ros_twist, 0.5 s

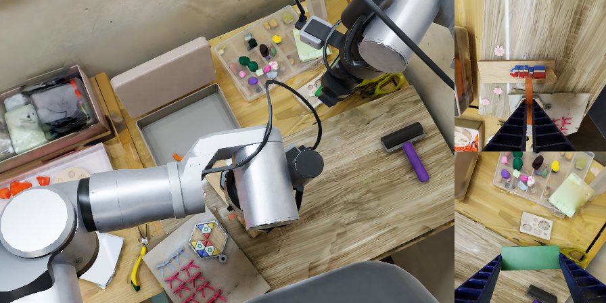R 428 -277 117, 17 12 -98, 57 -82 0, 80. L 259 -42 104, 0 0 -100, -94 -34 0, 9. Camera 181 19 957, 21 -7 -97, -32 -95 0

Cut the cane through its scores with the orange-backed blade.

right_twist: {linear: {x: -0.061, y: 0.086, z: -0.003}, angular: {x: 0.20, y: -0.15, z: 0.25}}
right_gripper: {position: 0.066}
left_twist: {linear: {x: 0.065, y: 0.069, z: 0.030}, angular: {x: -0.89, y: 0.86, z: 0.70}}
left_gripper: {position: 0.000}
